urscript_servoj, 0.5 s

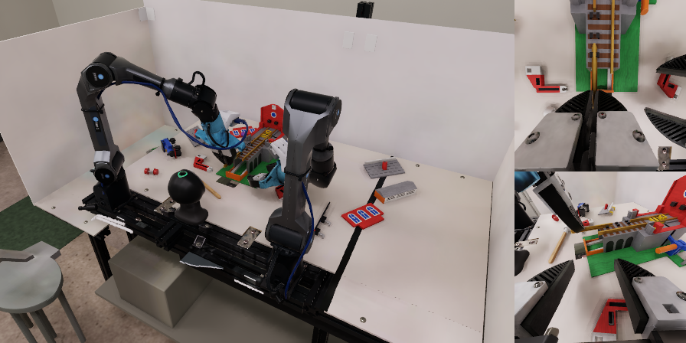R joints -1 97 -26 -87 -60 27, 250 -74 205, 22 87 -45, 97 -25 0, 69. L joints -59 93 -62 21 54 -67, 240 42 222, 36 -1 -93, -1 -100 1, 3. Camera -543 -509 840, 71 40 -57, 49 -87 0
servoj([-0.0117, 1.6896, -0.4509, -1.5266, -1.0407, 0.4746]) # right
rq_move(66) # right
servoj([-1.0263, 1.6207, -1.0769, 0.3708, 0.9370, -1.1769]) # left
rq_move(246) # left

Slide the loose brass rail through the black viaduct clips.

servoj([-0.9506, 1.6671, -1.1356, 0.3597, 0.9157, -1.0864]) # left
rq_move(255) # left
